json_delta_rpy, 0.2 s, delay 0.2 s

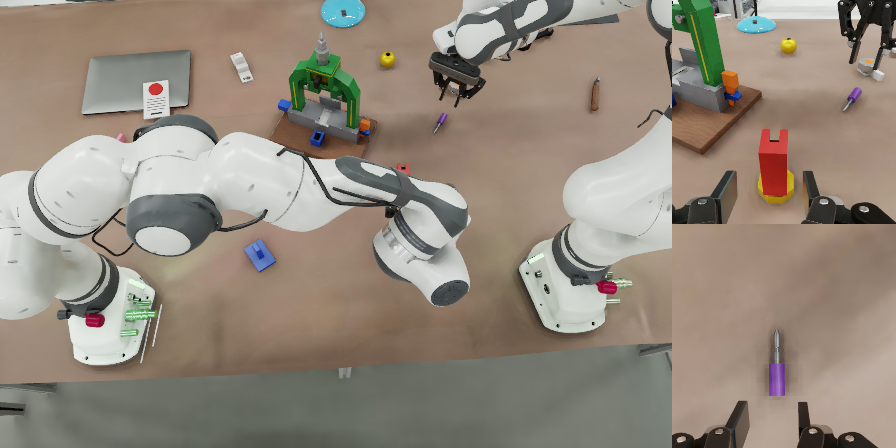R 470 -331 80, -10 8 -99, 57 82 0, 39. L 182 -180 120, 87 1 -50, 1 -100 0, 50. Camera -315 14 1057, 41 -2 -91, -6 -100 -1

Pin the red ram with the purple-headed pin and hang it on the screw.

{"left": {"position": {"x": 17.9, "y": 0.7, "z": -9.7}, "grip": 0.57}}
